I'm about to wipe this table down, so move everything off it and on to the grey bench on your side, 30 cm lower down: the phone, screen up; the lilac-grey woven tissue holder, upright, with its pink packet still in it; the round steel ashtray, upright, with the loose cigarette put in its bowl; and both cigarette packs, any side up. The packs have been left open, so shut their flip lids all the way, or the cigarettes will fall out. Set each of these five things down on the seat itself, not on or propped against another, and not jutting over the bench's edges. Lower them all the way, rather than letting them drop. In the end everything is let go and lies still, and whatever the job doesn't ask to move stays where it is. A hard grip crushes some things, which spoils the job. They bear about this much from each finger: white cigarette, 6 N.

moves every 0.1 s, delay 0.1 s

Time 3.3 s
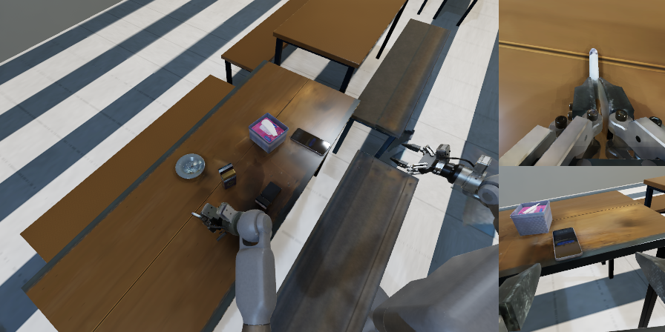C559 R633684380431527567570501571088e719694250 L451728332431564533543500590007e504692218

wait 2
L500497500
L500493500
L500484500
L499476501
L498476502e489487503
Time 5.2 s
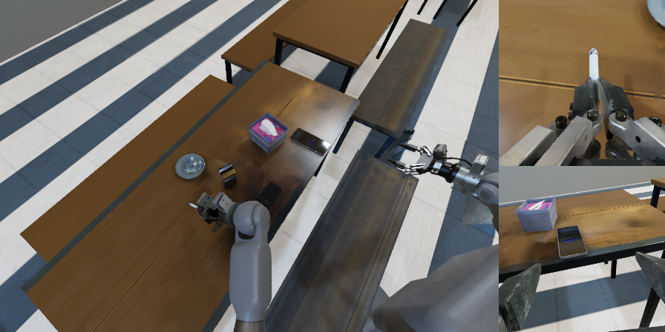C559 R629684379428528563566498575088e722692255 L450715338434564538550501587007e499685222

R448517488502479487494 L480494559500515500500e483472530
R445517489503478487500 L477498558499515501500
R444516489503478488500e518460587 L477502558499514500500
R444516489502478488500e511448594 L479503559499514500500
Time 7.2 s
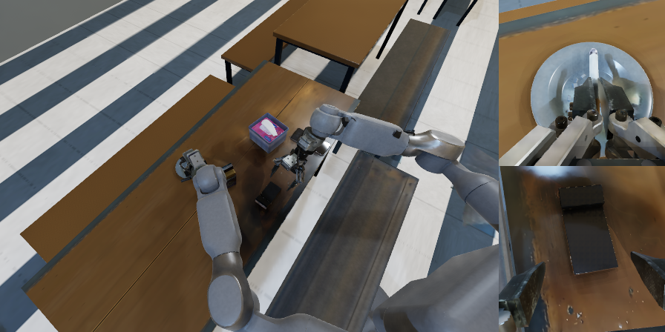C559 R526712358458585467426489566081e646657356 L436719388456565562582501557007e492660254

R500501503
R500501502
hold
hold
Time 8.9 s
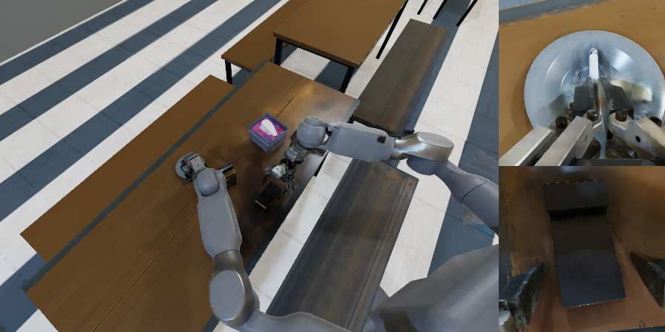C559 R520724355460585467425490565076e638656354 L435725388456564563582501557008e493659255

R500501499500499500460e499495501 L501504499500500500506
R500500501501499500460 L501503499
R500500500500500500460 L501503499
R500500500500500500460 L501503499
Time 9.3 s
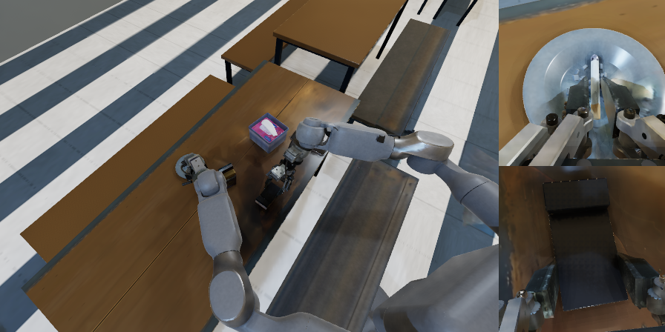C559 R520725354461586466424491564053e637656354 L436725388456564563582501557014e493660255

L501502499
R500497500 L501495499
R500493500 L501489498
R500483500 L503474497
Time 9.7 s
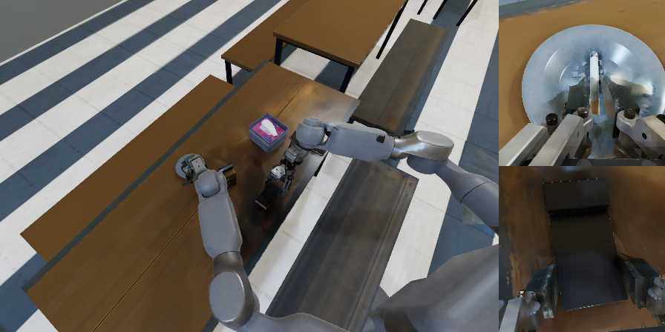C559 R520724354461586466424491564053e637655354 L436726387456565563582501557014e492659254

R500474499 L504460497
R499475500 L504460499e491480491
R499480500e501483504 L504469500e492481493
R499489499e501487503 L502485499
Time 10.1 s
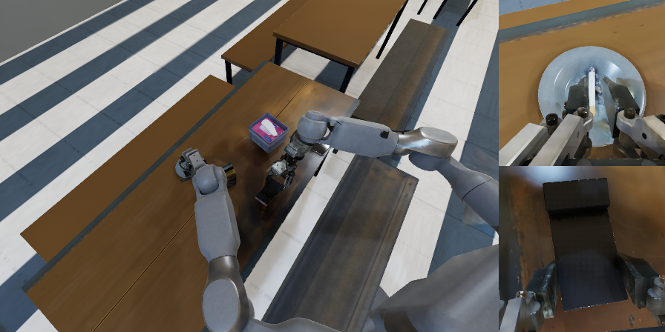C559 R520717354461585466424491565053e637652355 L437714385456565563582500557014e489655251

R501497502 L501494500
hold
hold
hold
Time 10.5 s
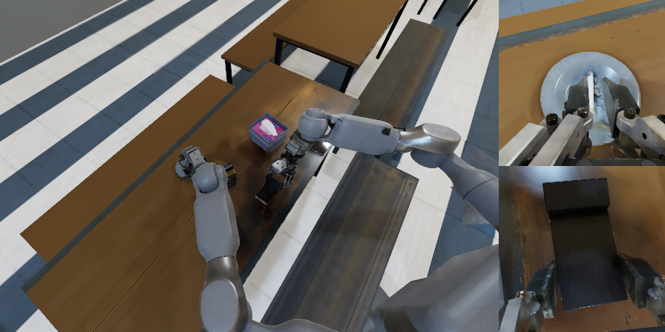C559 R520715354461586466424491564053e638649356 L437711385456564563582500557014e488653250

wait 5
R506493501501501500490 L505492499501501499485
R512487503502502500490 L509484497503503498485
R527472507503503502490 L519465493506506497491
R537461509504504503490 L528452490508508495500
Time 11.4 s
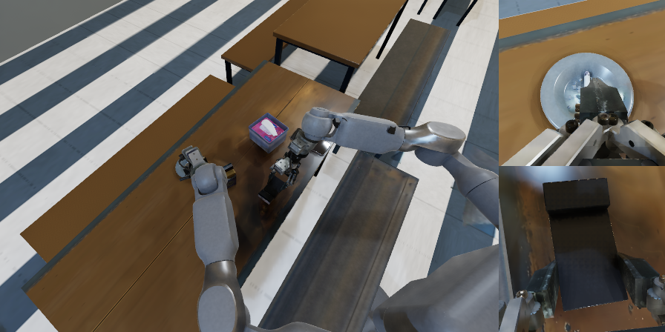C559 R524712355460586469425490566053e643647357 L440707383459564565584498555000e487651245

R545453511506505503490 L535443490510510495500
R545451509506505503490e557472506 L539442490511511495500e491482461
R546450509506505504490e557470502 L542450486511511495500e493483460
R549453513507505503490 L544457484510510495500
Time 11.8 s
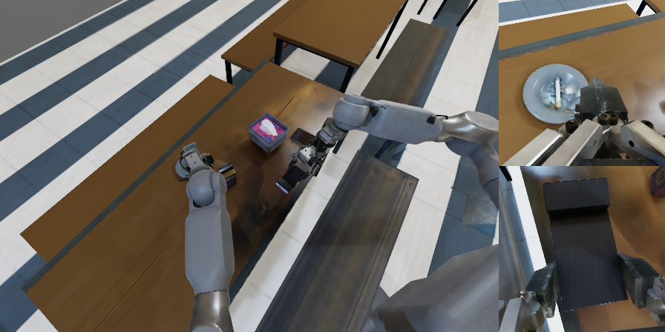C559 R541694359455586477431483571053e664640360 L452686378473557578589484542000e483646230

R547470511506504502490 L551471482509511495500
R544484509505504502490 L556476481510511495500
R526495504502502501490 L560491476510511494500
R509498501e512490497 L565498474510511494500
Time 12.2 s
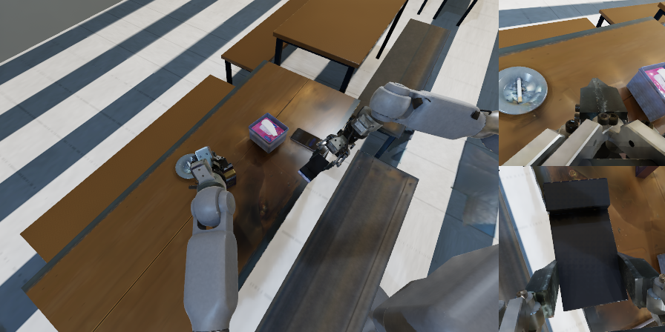C559 R559684363452587486436476573053e683634358 L471673370489546588592472527000e482643214

Re502488500 L567503472509511494500
R501500502 L568503473509511494500
L567503472509510494500
L567504472508510494500
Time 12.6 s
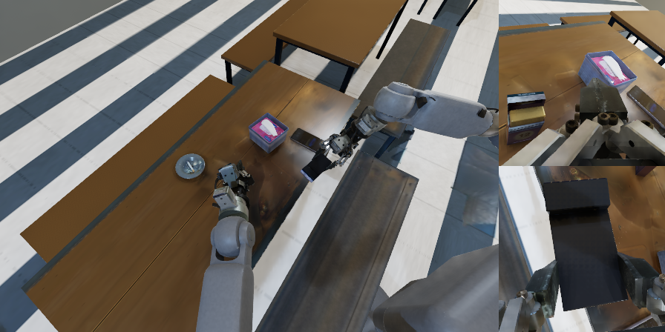C559 R560684363452586486436476573053e685631358 L496672360505533594592462509000e485642198

L567504471508511494500
Re502489499 L566504471509511494500e509501478
Re502487499 L565505471509511494500e508502482
R502500503 L566503471509511494500
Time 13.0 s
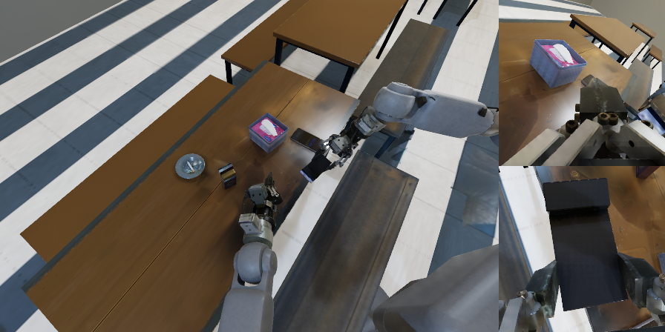C559 R559684362451586486436476573053e685630358 L521672348520518596589455490000e488641189

L561503477508509495500
L557505483506508495500
L539504501503506496500
L522503517501503498500
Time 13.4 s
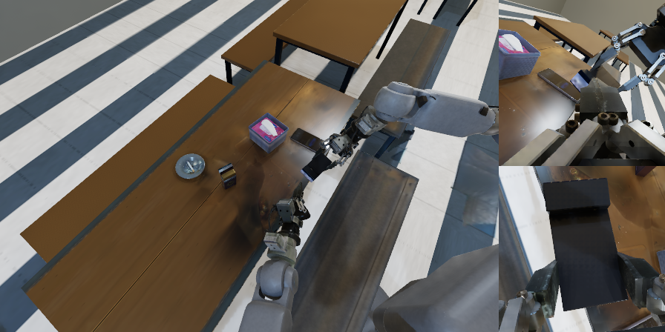C559 R560684363452586486436476573053e686629357 L543673341532507594584451475000e489643187

Re501490499 L506501515
Re501491499 L500499506
L498500501
hold
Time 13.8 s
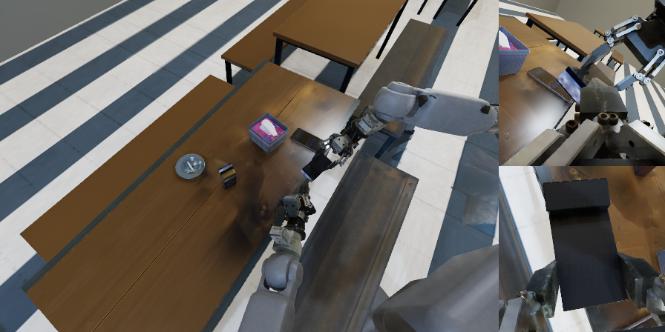C559 R560684363451586487436476573053e686627357 L547674345534506594583450473000e488648192

hold
hold
hold
hold
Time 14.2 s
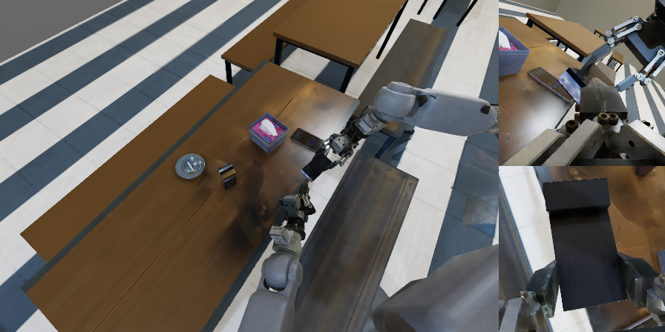C559 R560684363452586486436476573053e686627357 L547673345534506594583451473000e488648192

hold
hold
L502500503
L504500506
L508501513
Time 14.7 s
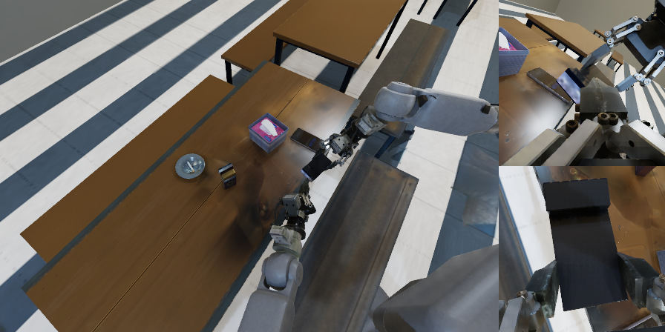C559 R560684363451586486436476573053e686626357 L547673346534505594583451473000e487649194

L511501519
L510504517
L507508514
L500514507
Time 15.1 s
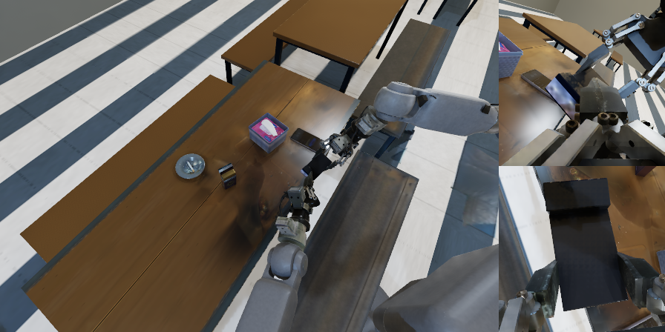C559 R560684363451586486436476573053e686626357 L551674352534505594583451473000e487654200

L497518502
L496522501
L498522502
L501519503
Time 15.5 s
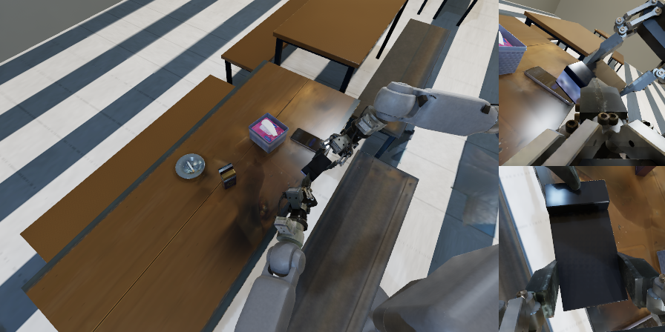C559 R560684363452586486436476573053e686626357 L551680353534505594583451473000e487657203

L502518504
L504511504e503512504
L504506503e503510503
L503502502
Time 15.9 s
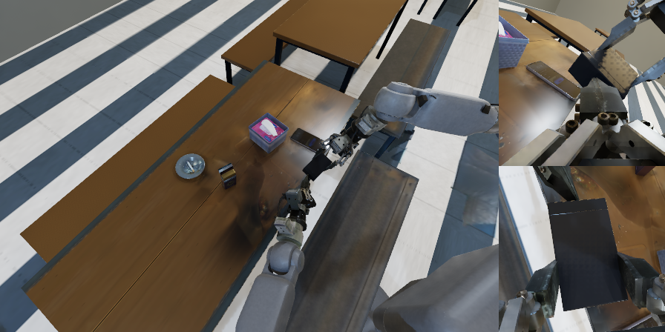C559 R560684363452586487436476573053e686626357 L552685355534505594583451473000e487660204

L502502501
L499502496
L497502492
L491502483
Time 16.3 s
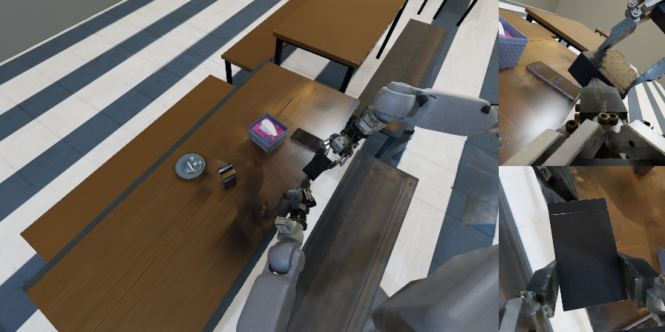C559 R560684363452586487436476573053e686626357 L551685355534505594583451473000e488660204

L487501476
L487502478
L491502484
L497501492
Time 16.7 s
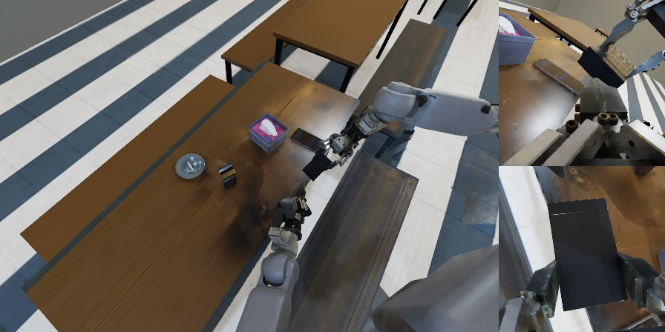C559 R560684363451586486436476573053e686626357 L547685347534505594583451473000e488655196

L499501497
hold
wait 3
R505506502500501500490 L494504500498497501500
R510512504500503500490 L487506502496495503500
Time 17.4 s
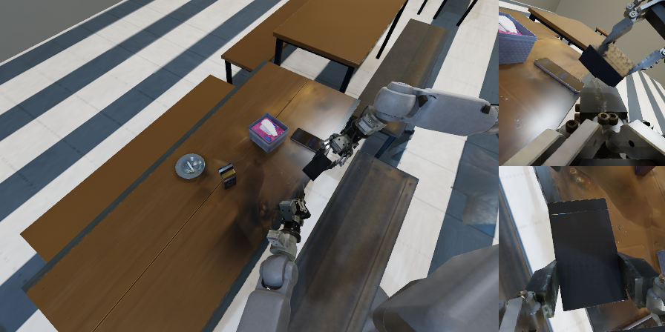C559 R560684363451586487436476573053e687627357 L545686346533506594583451474000e488653195

R524528510499506500490 L472512505493491507540
R534540514498508500490 L458515509490487510540
R543550516497510499490 L451517511488485511540
R544551516497510499490 L450516511488484512540
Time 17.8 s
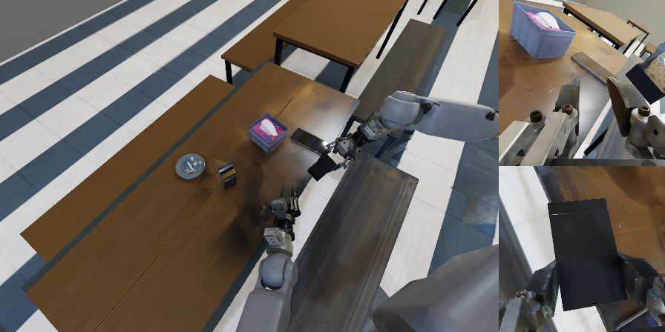C559 R569694367449586490443475578053e696631354 L532693348517521596590458493032e488652195

R545552515497510499490 L449517512488484512540
R545552515497511499490 L449517512488484512533
R545552515497511499490 L447517513488484512518e499519523
R545552514497510499490 L447517513489484512507e500522527
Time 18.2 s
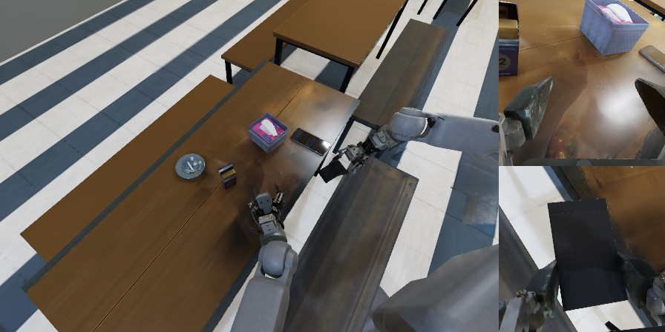C559 R585713374448585495455477586053e709637347 L511701352489540591595476522078e487654201

R546553515496510499490 L446519512488483511500
R547553516496511499490 L446522511487483512500
R547553518497512499490 L458513511491487510500
R547553516497511499490 L469511507493491507500
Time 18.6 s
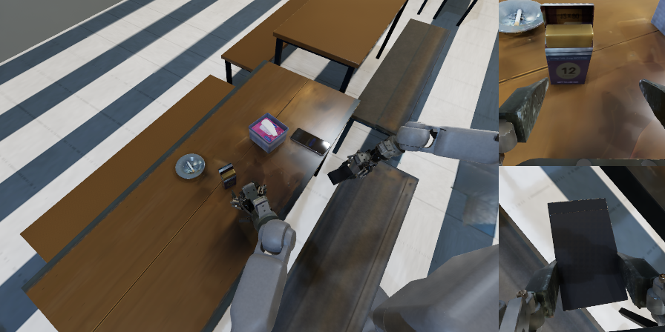C559 R600732381447585499467480592053e717640340 L490709356462550578589497546082e487662213

R548553516497511499490 L483505503496495503500
R548553517497511498490e510512489 L493501502e502505503
R549553517497511498490e507514491 L498499501e502504500
R547551517497511499490
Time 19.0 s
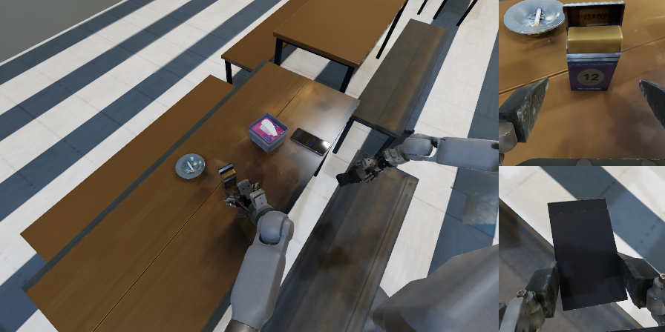C559 R617751387447585504480483596053e721643336 L485711358455552573586503551082e487664218

R549552517497511499490
R548552517498511499490
R548554516498511498490
R548553515497511498490
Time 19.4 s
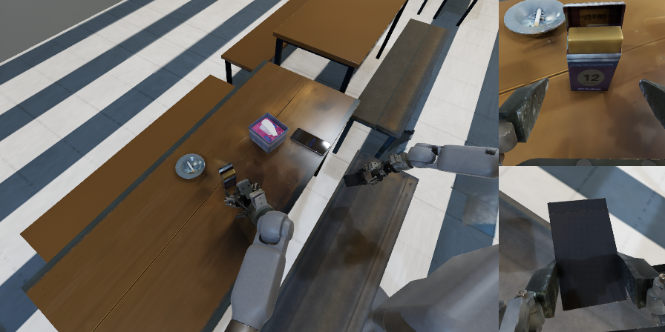C559 R633770394447584510494485599053e721648335 L484711358455552573586503551082e487665218

R547553515497510499490
R546553515498509498490e490529499
R532546508499506498490e489529499
R515537503499503499490
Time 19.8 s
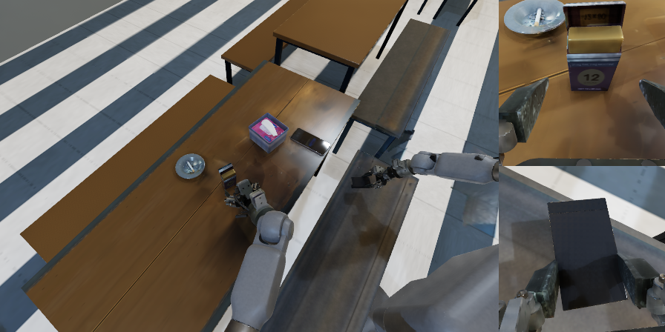C559 R649789400449585513506488599053e718656336 L484711358455552573586503551082e487665218

R505521501
R504508501
R504502500
R504501500
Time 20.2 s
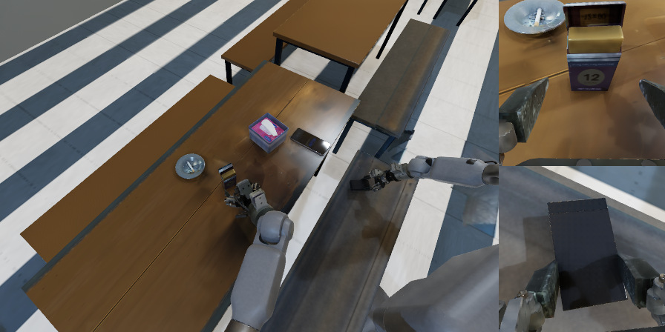C559 R650796401449585514507488599053e715662336 L484711358455552573586503551082e487665218

R503501500
R503501500
R503501500
R503501500
R502501500
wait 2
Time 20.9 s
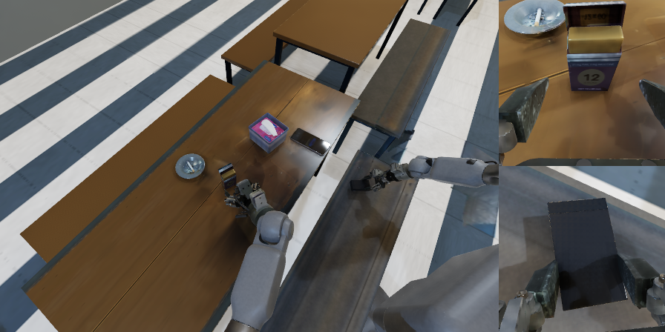C559 R651796401450585514507489599053e715662336 L484711358455552573586503551082e488665219

hold
L498503503
L496505507
R500505500 L492511514500500501500
R500510500 L488515519
R499515499 L488515518
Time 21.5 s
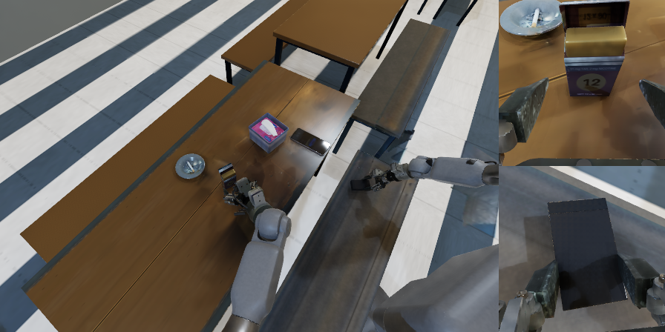C559 R652797401450585514508488599053e714663336 L483714362455552573586504551082e488666221

R498517499 L487511516500499501500
R499514499 L491507511
R499509499 L494505507
R499504500500500500520 L497501504500500500460
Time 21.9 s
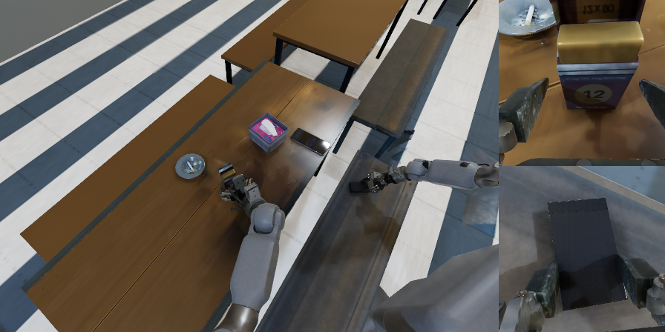C559 R652802401450585514507489599053e711666337 L479719367454552572586505551082e489669226

R498501500500500500520 L499498503500500500460
R498500499500500500517 L500498502500500500460
R498500499500500500506 L500498501500500500460e502504500
R497500499 L500498501500500500460
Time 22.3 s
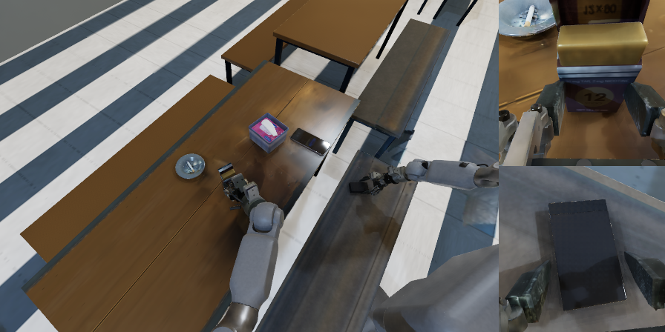C559 R652803401450585514508488599071e711667337 L478719368454552572586505552048e489669227

L500499500501500500460
L501500500501500500460
hold
R500495500 L500497500
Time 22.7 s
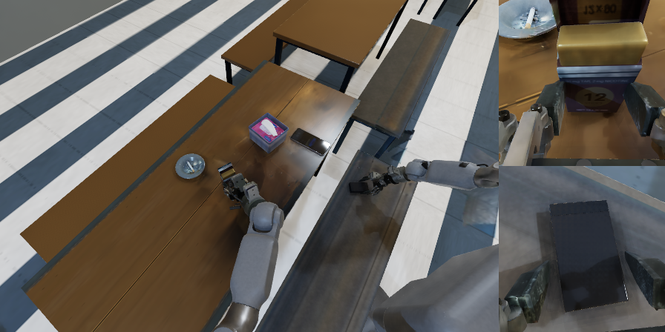C559 R651803401450585514508489599071e711666337 L478719368454551572585504552048e490670227

R502490499 L500492500
R506477500 L500482500
R510467500 L499473501
R510459500 L498472502
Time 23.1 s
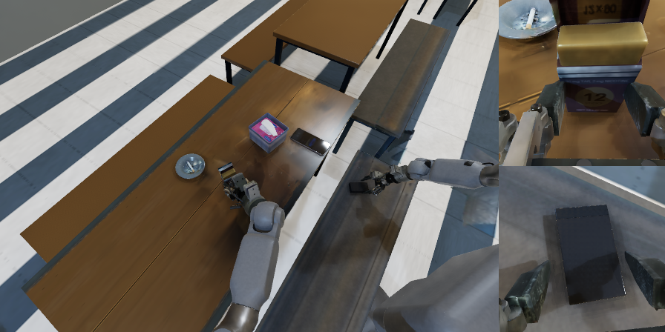C559 R653797400450586513508489599071e715662336 L479716367454552572586505552048e489669226

R509456499 L499478502
R506464499 L499489501
R504473500e515487489 L499494501
R501486500e508496493 L499498500
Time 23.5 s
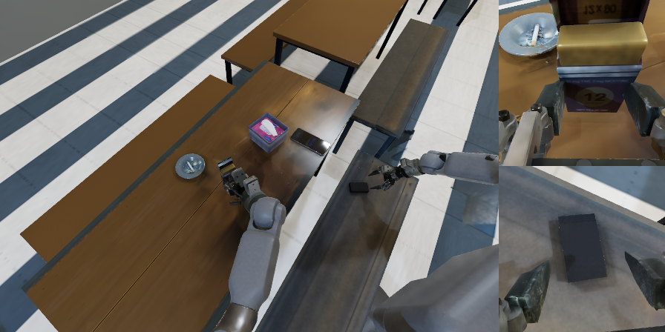C559 R656783399450586514508489599071e723652333 L479710368454552572586504551048e489667227

R499494501 L499498500
L499498500
L499498500
hold
